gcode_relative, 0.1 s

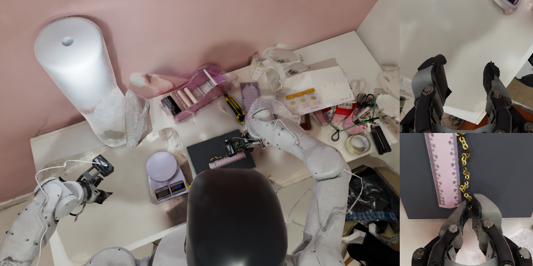R 478 -158 27, -9 24 -97, 94 34 0, 4. L 269 373 215, 28 -25 -93, -67 -74 0, 45. Camera 52 47 1295, 37 -2 -93, -2 -100 1

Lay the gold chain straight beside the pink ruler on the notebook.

T1 G91 G1 X-0.1 Y-0.4 Z-0.3 A0.0 B0.0 C0.0 S1.1
T2 G91 G1 X0.0 Y0.0 Z0.0 A0.0 B0.0 C0.0 S46.3
